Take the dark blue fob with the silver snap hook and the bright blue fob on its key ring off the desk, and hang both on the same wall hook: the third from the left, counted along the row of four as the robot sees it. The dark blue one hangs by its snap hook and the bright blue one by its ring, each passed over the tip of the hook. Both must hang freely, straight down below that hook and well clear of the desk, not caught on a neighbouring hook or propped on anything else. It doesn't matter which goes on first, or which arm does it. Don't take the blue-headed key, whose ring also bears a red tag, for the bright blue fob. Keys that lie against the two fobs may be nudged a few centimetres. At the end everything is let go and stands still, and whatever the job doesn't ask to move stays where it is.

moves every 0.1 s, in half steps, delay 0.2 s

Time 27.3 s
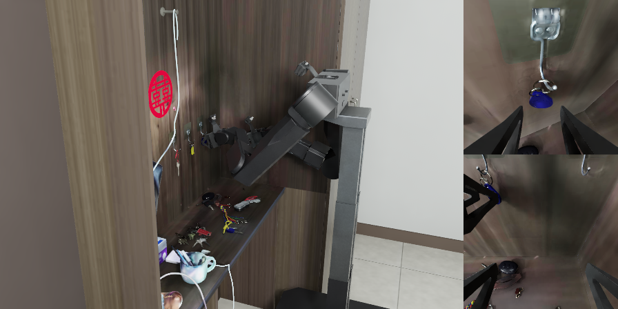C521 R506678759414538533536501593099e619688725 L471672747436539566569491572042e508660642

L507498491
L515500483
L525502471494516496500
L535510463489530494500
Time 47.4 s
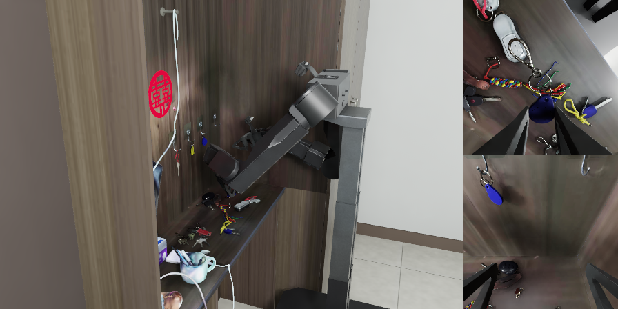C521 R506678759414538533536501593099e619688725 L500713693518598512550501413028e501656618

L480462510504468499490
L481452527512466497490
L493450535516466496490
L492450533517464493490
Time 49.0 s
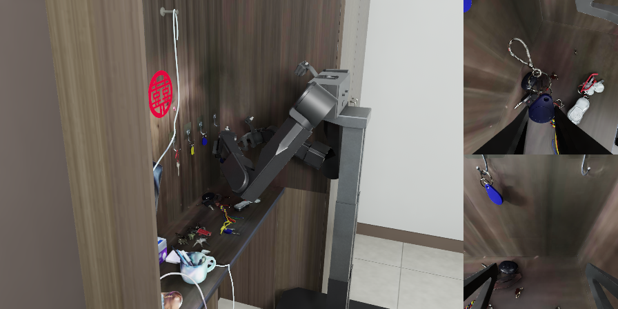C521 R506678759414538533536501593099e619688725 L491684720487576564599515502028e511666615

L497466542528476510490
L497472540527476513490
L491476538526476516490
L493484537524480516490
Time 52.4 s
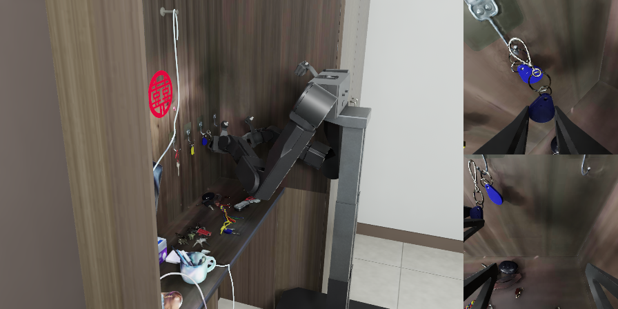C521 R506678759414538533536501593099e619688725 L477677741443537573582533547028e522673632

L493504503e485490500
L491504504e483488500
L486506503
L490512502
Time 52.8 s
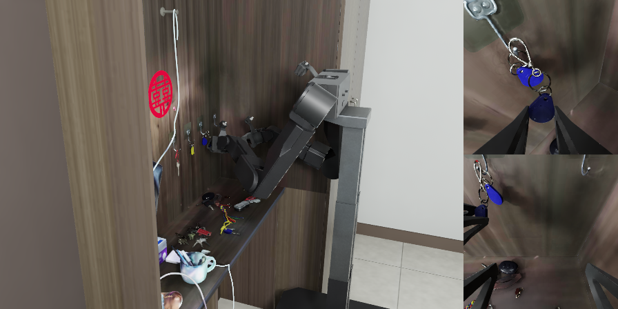C521 R506678759414538533536501593099e619688725 L476677743443537573582531548028e521672633

L491516499
L490518497
L491520495
L491520495
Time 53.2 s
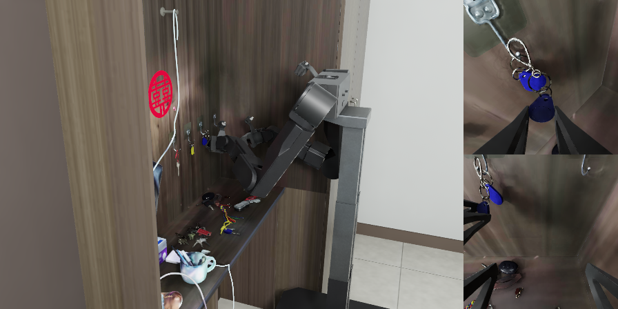C521 R506678759414538533536501593099e619688725 L474677744443535574582532548028e520671634

L493518494
L495514493
L499504496
L499504496
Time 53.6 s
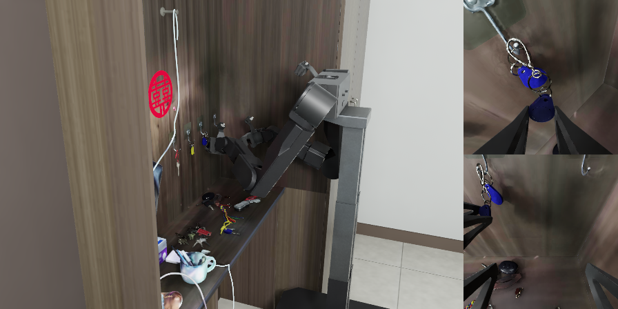C521 R506678759414538533536501593099e619688725 L473679744442536573581532548028e519671634

L499504496
L499504496
L499504496
L499504498
hold
Le491494495
Le491494495
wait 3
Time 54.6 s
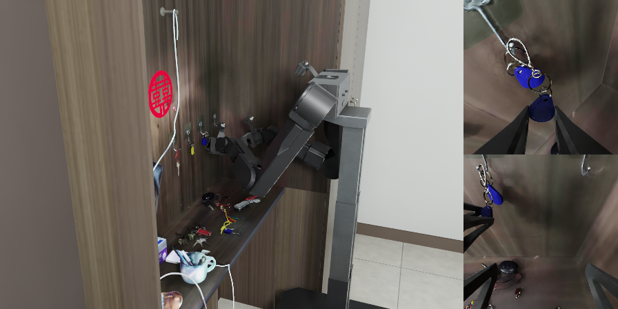C521 R506678759414538533536501593099e619688725 L474679744443537573582532548028e519671634

L497500499
L493504499
L493504499
L493504499
L495504498499500498516
L497504497499500498516
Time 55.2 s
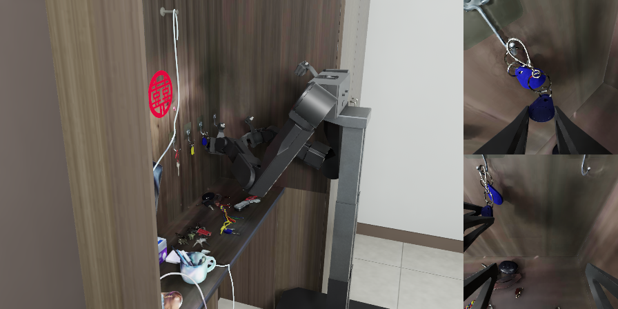C521 R506678759414538533536501593099e619688725 L473679744443536574582532548028e518670634

L496502495500500500512
L496504495
L493504494
L493504494
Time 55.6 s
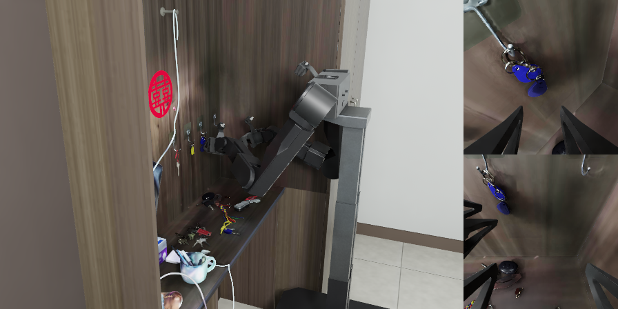C521 R506678759414538533536501593099e619688725 L473679745444536574582532547042e518670634

L493504494
L502506484
L509506475
L525512455
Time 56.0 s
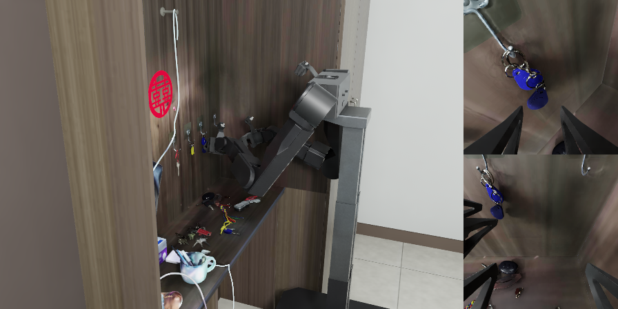C521 R506678759414538533536501593099e619688725 L473679745444536574582532547042e518670633

L544514448
L542520460
L534512467
L527500470
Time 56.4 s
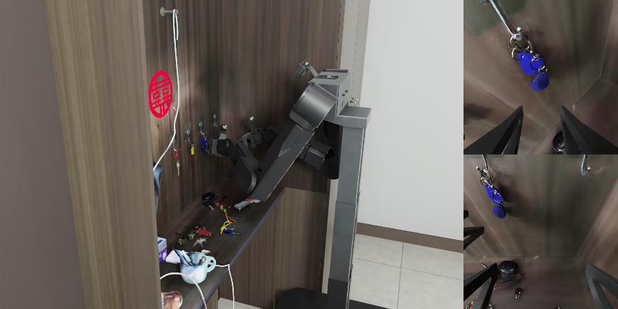C521 R506678759414538533536501593099e619688725 L477681738444537574582533546042e519672627

L528502467
L526514468
L525512475
L518506480
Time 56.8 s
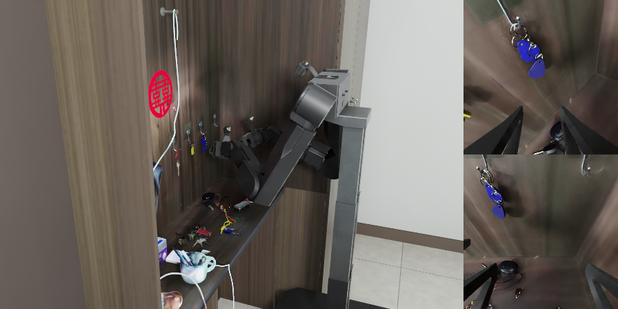C521 R506678759414538533536501593099e619688725 L481681733444536574582533546042e522674622

L519506482
L518510480
L518510480
L518510480
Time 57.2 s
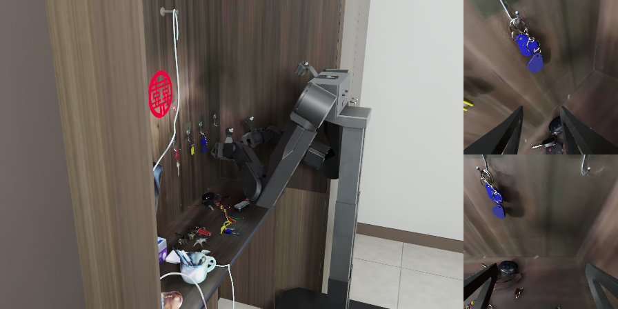C521 R506678759414538533536501593099e619688725 L483681730444536574582532546042e523676619

L513508484
L511508489
L509506494
L509506494
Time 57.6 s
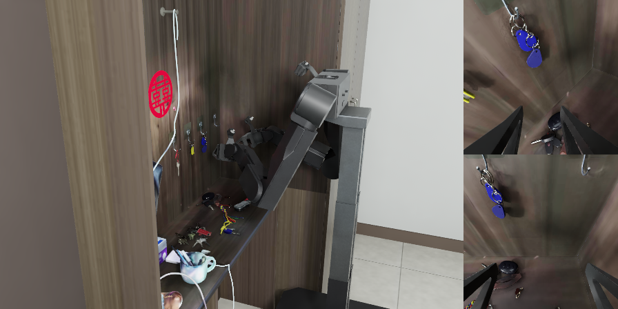C521 R506678759414538533536501593099e619688725 L484681728444536574582532546042e524676617

L507506495
L505506496
L505506496
L503504497
L501502497
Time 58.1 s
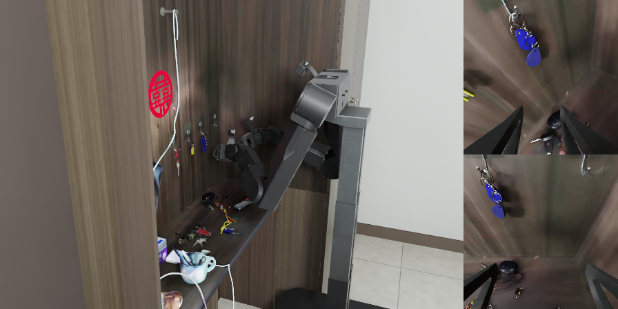C521 R506678759414538533536501593099e619688725 L485682728444536574582532546042e525677617

L501502497
L501502497
L501502497
L501502497
L501502497
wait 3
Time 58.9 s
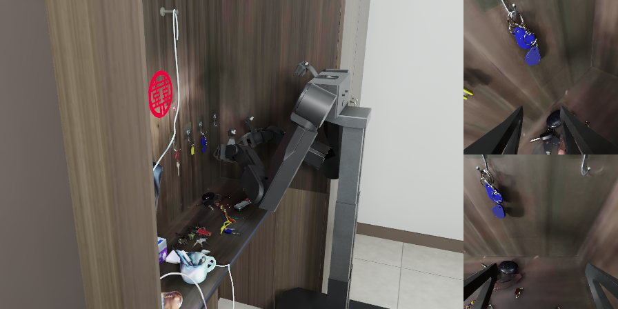C521 R506678759414538533536501593099e619688725 L486682728444537574583532546042e525677617

hold
hold
hold
hold
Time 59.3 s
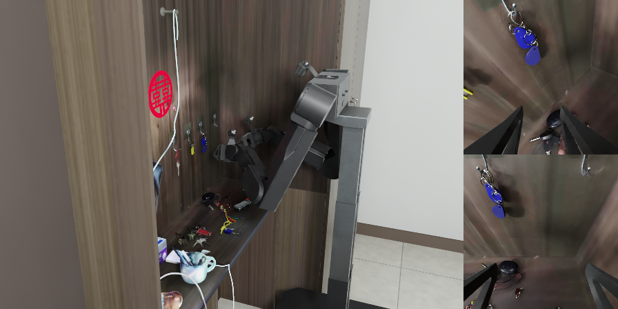C521 R506678759414538533536501593099e619688725 L486682728444537574582532546042e525677616

hold
hold
hold
hold
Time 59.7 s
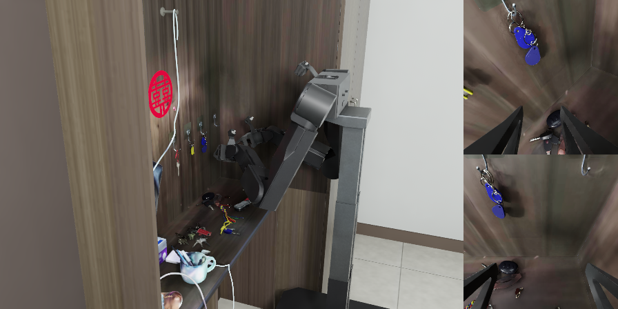C521 R506678759414538533536501593099e619688725 L486682728444537574582532546042e525677616

hold
hold
hold
hold
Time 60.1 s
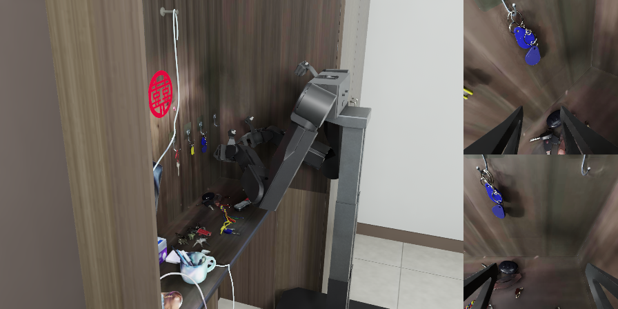C521 R506678759414538533536501593099e619688725 L486682728444537574582532546042e525677616

done
